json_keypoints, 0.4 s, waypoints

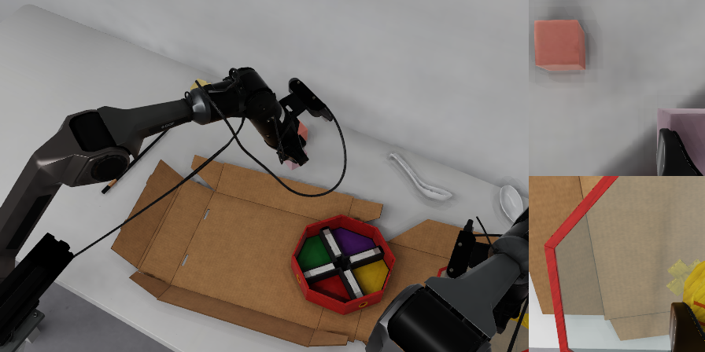R 326 -417 118, 4 -1 -100, 100 5 4, 24. L 480 -4 94, 35 -21 -91, -51 -86 0, 27. Camera -201 -297 984, 54 28 -79, 46 -89 0
{"right": {"points": [321.1, -415.8, 237.9, 303.8, -417.9, 117.2, 347.6, -415.8, 118.8]}, "left": {"points": [438.2, 21.1, 203.5, 467.7, -24.5, 93.9, 492.1, 16.1, 93.8]}}

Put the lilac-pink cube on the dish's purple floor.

{"right": {"points": [321.1, -415.6, 238.0, 310.7, -417.4, 117.5, 340.6, -416.0, 118.7]}, "left": {"points": [356.7, -113.8, 202.3, 381.0, -165.0, 94.2, 410.0, -131.0, 93.8]}}
